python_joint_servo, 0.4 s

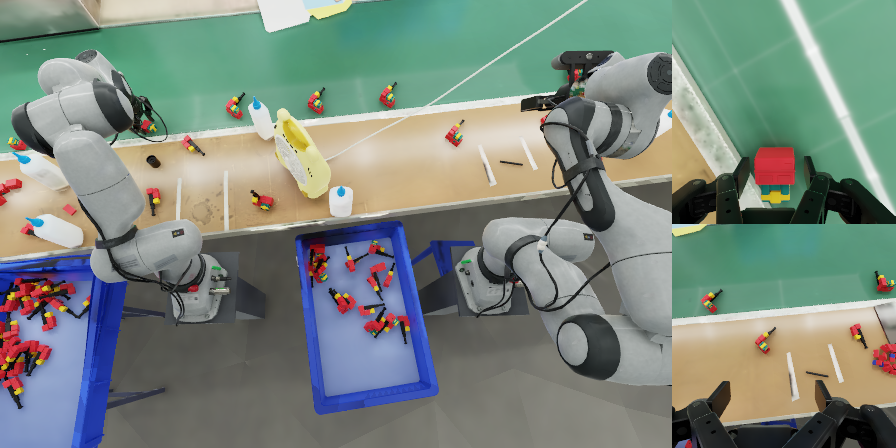R joints -5 -64 -5 -159 0 123 -9, 347 -528 410, 48 1 -88, 0 -100 -1, 89. L joints 18 39 6 -103 -7 141 -40, 594 742 16, 0 0 -100, 93 -37 0, 61. Camera -221 25 1179, 32 -1 -95, -3 -100 0
right.servo_j([-0.082, -1.122, -0.092, -2.774, 0.003, 2.142, -0.152])
right.gripper.move(0.089)
left.servo_j([0.311, 0.679, 0.110, -1.805, -0.117, 2.464, -0.704])
left.gripper.move(0.061)

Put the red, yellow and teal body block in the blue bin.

left.servo_j([0.310, 0.665, 0.111, -1.814, -0.116, 2.458, -0.706])
left.gripper.move(0.004)
